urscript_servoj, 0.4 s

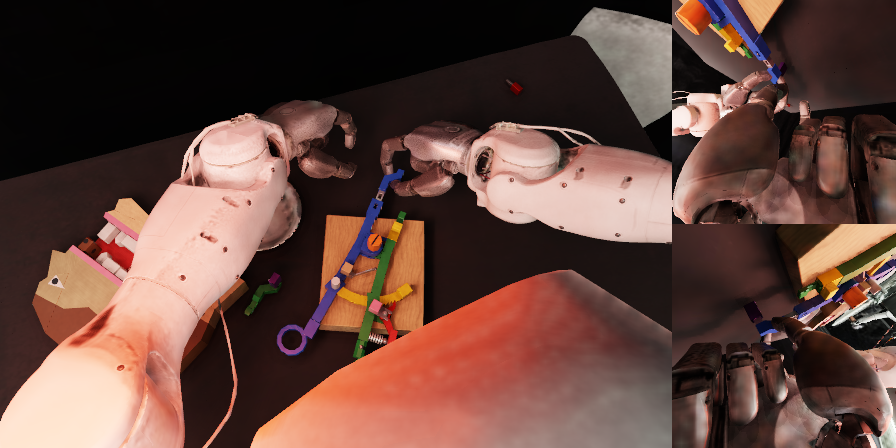R joints 60 -47 5 82 -87 -9 -10, 498 -154 53, 7 50 -86, -98 20 4, 6, tips -46 -86 191, -46 -102 194, -28 -77 96, -8 -81 89, 9 -88 81. L joints 75 -10 -1 47 -91 8 10, 542 -100 93, -17 -47 -87, 95 -32 -1, 28, tips -54 74 195, -51 111 195, -29 79 95, -10 81 92, 9 87 82. Camera 186 62 801, 34 -14 -93, -37 -93 0
servoj([1.0505, -0.8149, 0.0879, 1.4319, -1.5216, -0.1588, -0.1679]) # right
rq_move(238) # right
set_thumb([-0.046, -0.086, 0.191]) # right
set_index([-0.046, -0.102, 0.194]) # right
set_middle([-0.028, -0.077, 0.096]) # right
set_ring([-0.008, -0.081, 0.089]) # right
set_little([0.009, -0.088, 0.081]) # right
servoj([1.3124, -0.1765, -0.0147, 0.8163, -1.5931, 0.1372, 0.1774]) # left
rq_move(181) # left
set_thumb([-0.054, 0.074, 0.195]) # left
set_index([-0.051, 0.111, 0.195]) # left
set_middle([-0.029, 0.079, 0.095]) # left
set_ring([-0.010, 0.081, 0.092]) # left
set_little([0.009, 0.087, 0.082]) # left

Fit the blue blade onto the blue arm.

servoj([1.0476, -0.8166, 0.0861, 1.4440, -1.5240, -0.1627, -0.1765]) # right
rq_move(255) # right
set_index([-0.046, -0.101, 0.194]) # right
rq_move(177) # left
set_thumb([-0.053, 0.074, 0.195]) # left
